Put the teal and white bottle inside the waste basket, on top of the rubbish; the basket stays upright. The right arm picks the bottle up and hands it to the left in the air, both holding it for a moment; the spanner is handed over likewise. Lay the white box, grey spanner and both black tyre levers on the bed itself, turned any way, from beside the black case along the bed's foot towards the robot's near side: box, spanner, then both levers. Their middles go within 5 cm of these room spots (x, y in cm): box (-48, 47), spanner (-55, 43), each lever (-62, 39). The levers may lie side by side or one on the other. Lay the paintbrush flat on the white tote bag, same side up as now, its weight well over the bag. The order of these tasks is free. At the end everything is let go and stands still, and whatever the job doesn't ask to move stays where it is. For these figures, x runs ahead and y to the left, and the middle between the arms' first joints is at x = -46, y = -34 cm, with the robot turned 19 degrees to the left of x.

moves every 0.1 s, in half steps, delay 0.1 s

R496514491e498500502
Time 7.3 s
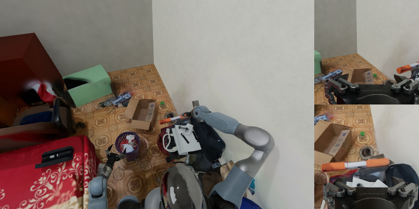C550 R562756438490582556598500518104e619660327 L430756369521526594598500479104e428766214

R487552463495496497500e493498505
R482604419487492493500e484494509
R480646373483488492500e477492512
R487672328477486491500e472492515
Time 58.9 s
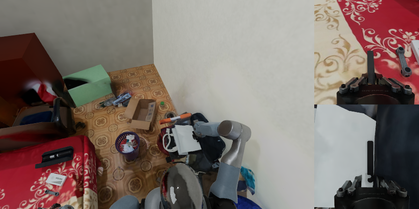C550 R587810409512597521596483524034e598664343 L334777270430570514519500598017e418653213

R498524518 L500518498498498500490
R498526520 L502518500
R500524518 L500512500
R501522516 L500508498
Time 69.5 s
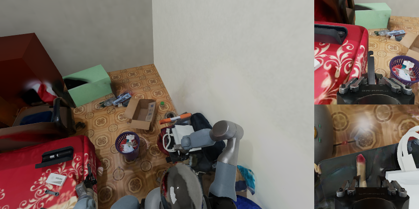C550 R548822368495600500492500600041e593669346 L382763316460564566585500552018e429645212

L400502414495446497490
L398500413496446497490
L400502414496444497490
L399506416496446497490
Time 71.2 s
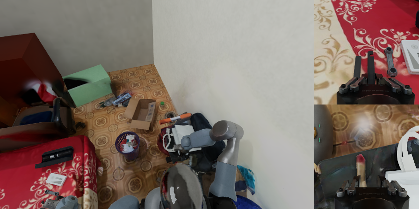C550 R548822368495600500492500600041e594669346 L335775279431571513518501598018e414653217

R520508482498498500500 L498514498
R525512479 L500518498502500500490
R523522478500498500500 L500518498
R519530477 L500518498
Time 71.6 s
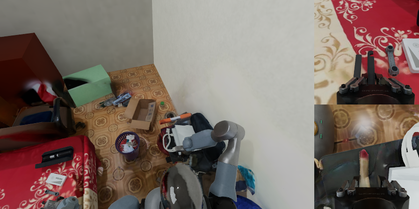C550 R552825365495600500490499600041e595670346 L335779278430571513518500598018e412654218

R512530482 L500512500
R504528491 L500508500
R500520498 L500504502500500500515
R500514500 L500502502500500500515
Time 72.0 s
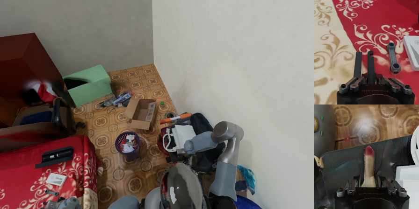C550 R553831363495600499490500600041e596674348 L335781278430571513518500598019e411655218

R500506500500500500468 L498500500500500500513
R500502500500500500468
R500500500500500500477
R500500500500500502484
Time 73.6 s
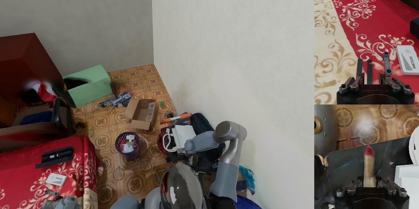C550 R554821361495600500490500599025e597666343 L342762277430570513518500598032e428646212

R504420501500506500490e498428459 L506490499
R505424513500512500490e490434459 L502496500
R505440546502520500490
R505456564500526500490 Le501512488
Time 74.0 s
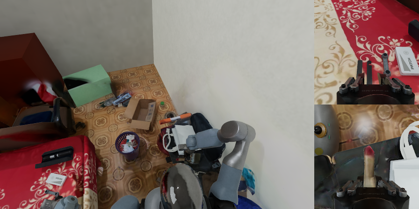C550 R554807363495600499499501600025e597656337 L342760277430570513519500598032e430646211

R507476593502534500490 Le501514486
R503486613504538501490e470508518
R502496615502540500490e457516528
R506500616502540498490
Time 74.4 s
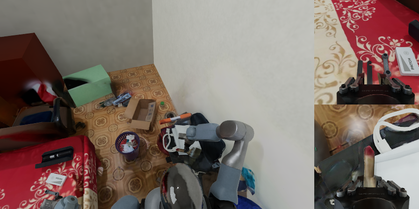C550 R555804383494600500525501597025e594657339 L342760277430570513518500598032e430647210

R511502615502540498490
R507504614502538500490
R503510605502534500490e456540534 Le500510490
R503516595502532500490e450542532 Le501510488
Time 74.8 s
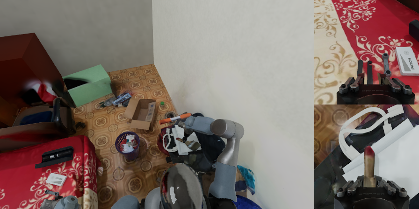C550 R556806404495600502551501586025e588665345 L342760277430571513518500598032e430647209

R508528571502524498490
R509538553502516498490
R504538527500510500490
R503534517
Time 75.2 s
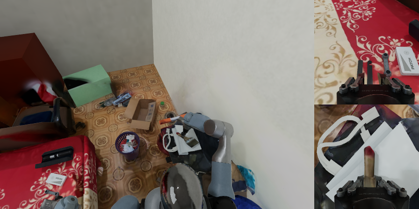C550 R557813414496600503562500579025e582673350 L342760277430571513518500598032e430648208

R500522508e482516508
R497514504e483508505
R502504502
Le502508492
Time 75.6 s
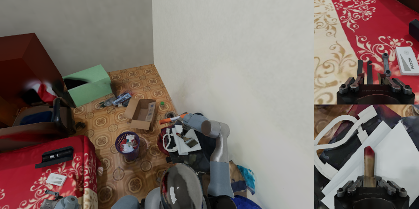C550 R557816415496600503562500578025e580676352 L342760277430571513518500598032e430648208

Le502508492
hold
hold
hold
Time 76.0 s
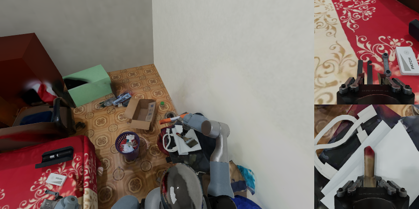C550 R557816415496600503562500578025e580676352 L342760277430571513518500598032e430649207

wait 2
R500498500500500500520
R500498500500500500520
R500498500500500500516
R500498500500500500505
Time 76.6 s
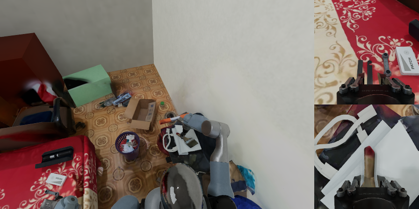C550 R557816415496600503562500578043e580676352 L342760277430571513518500598032e430649207

R500490500
R500482498
R499466496504500503500
R500454492505500505500
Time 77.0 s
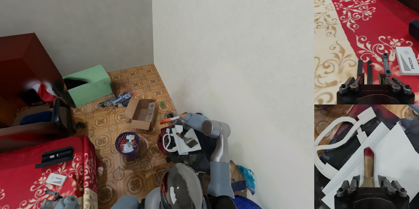C550 R557812415495600504562500578044e581672350 L342760277430571513518500598032e430649207

R496438491505500507500
R494430491505500507500e510440470
R491434492505500507500e507444469
R498444491505500505500
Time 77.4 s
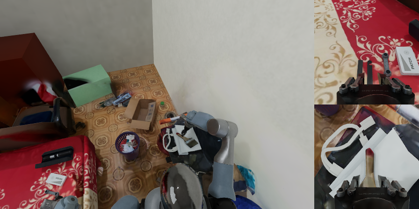C550 R556799414490599508563500578043e585663345 L342760277430571513518500598032e430649207

R498464491
R499476494
R499490496
R501496496
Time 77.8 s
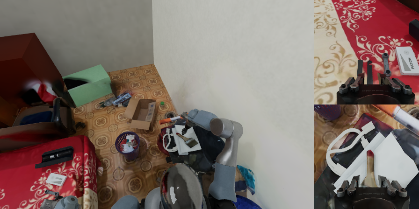C550 R556793414488599510563500578043e586658342 L342760277430571513518500598032e430649207

R501502496
hold
hold
hold
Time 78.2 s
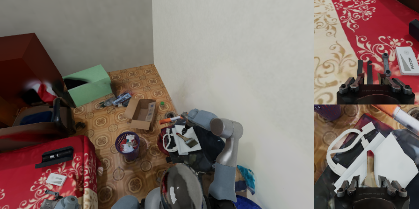C550 R556793414488599510563500578043e586658342 L342760277430571513518500598032e430649207

hold
hold
hold
hold
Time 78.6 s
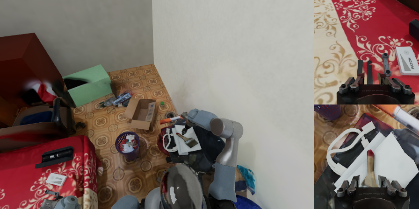C550 R556793413488599509563500578044e586658342 L342760277430571513518500598032e430649207

hold
hold
hold
hold
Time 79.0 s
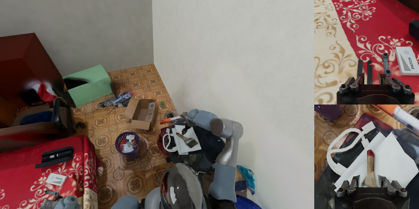C550 R556793413488599509563500578044e586658342 L342760277430571513518500598032e430649207

done
